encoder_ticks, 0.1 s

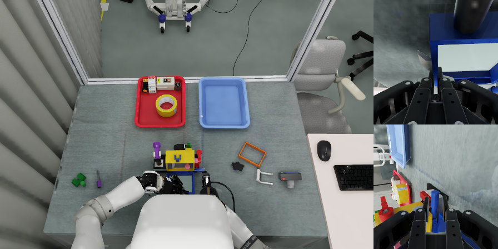R joints -10 -12 45 -91 -38 21 -40, 422 -103 62, 84 8 -53, -53 -7 -85, 24. L joints -41 17 -72 -66 122 39 20, 351 -20 35, -1 -69 -72, 100 1 -3, 7. Camera -14 -23 1292, 49 0 -87, 1 -100 0
1932,1911,2557,1016,1613,2282,1597,24,1577,2247,1230,1295,3435,2497,2278,7

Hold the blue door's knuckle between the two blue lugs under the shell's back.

1884,1769,2561,931,1582,2427,1679,24,1582,2248,1228,1291,3413,2485,2264,0
